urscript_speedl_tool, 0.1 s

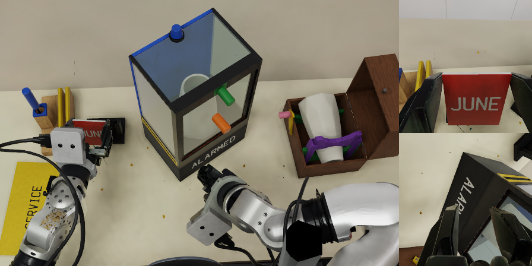R 26 770 290, -33 74 59, -73 -59 34, 29. L -187 752 385, 8 20 98, 100 -6 -7, 59. Camera 875, 1 90 44, 100 -1 0

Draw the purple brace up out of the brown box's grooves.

speedl(in_tool([-0.102, -0.041, -0.051, 0.52, -0.20, 0.36]), a=5) # right
rq_move(161) # right
speedl(in_tool([0.045, 0.006, 0.100, 0.28, 0.51, 0.09]), a=5) # left
rq_move(198) # left
